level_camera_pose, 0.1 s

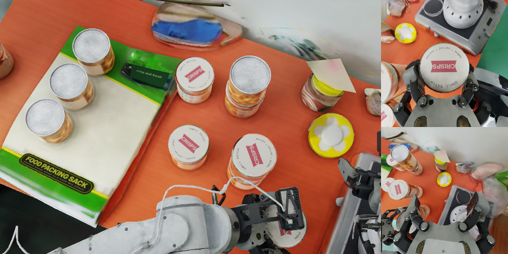R 321 796 186, 3 64 77, 100 0 -4, 120. L 171 918 90, 76 64 11, 14 0 -99, 92. Camera 1051, 0 95 30, 100 0 0
R580699296503564577600500496120 L543729272576564511514500401092

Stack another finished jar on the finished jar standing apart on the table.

L543729272576564510513500401120
